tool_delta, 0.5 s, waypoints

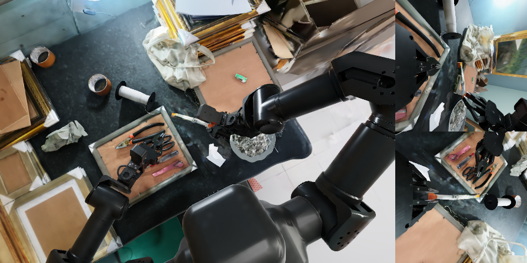R 58 862 148, -40 90 15, 33 0 94, 21. L -139 896 108, 50 42 76, 84 -2 -54, 0. Camera 967, 0 99 14, 100 0 0

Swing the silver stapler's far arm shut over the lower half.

R501501500500500500479 L511512571498501502500
